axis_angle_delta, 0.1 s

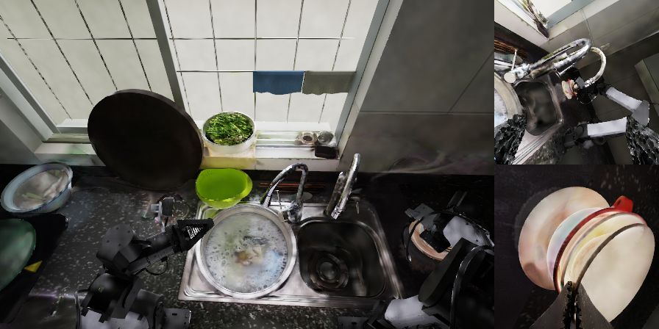R 251 -551 103, 28 -45 -85, 46 -72 53, 5. L 166 145 297, 51 -86 -3, -39 -26 88, 94. Camera -110 24 832, 67 4 -74, 4 -100 -2

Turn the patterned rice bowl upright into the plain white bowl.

right position: 1.3 0.5 0.0; rotation: 0.16 -0.76 0.63 3.6; gripper: 0.0
left position: 0.0 0.0 0.0; rotation: 0.30 0.94 -0.15 0.1; gripper: 9.4
